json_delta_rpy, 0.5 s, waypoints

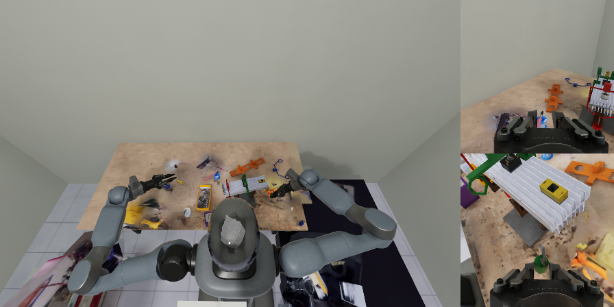R 421 -241 130, 6 54 -84, 84 -49 -25, 22. L 468 362 294, 59 -73 -35, -78 -63 0, 24. Camera -122 -9 1254, 62 3 -78, 1 -100 -3

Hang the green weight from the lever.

{"right": {"position": {"x": -24.9, "y": 96.2, "z": 8.6}, "rotation": {"roll": 0.1, "pitch": -14.0, "yaw": 10.1}, "grip": 0.00}, "left": {"position": {"x": 0.0, "y": 0.1, "z": 0.0}, "grip": 0.24}}
